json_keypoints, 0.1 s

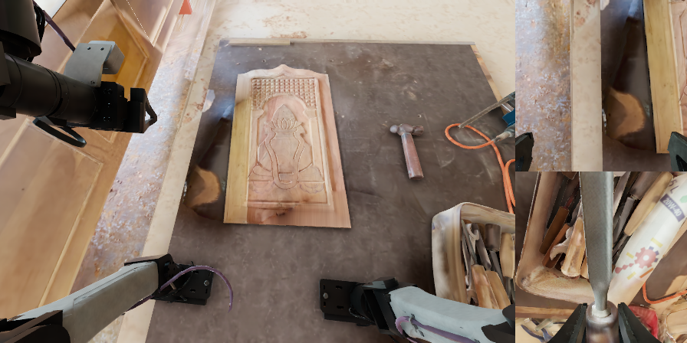R 78 -501 215, -6 -13 -99, 23 -97 11, 20. L 282 274 308, 48 0 -88, -1 -100 -1, 90. Camera 60 0 601, 40 7 -91, 9 -100 -4
{"right": {"points": [85.3, -484.8, 333.7, 73.4, -481.4, 212.7, 82.6, -519.7, 217.2]}, "left": {"points": [225.0, 273.3, 413.6, 281.5, 219.1, 307.4, 282.6, 328.7, 308.7]}}

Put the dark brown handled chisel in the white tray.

{"right": {"points": [79.0, -492.5, 301.3, 74.2, -496.9, 181.1, 76.0, -516.7, 183.4]}, "left": {"points": [224.9, 273.3, 413.7, 281.4, 219.0, 307.5, 282.6, 328.6, 308.7]}}
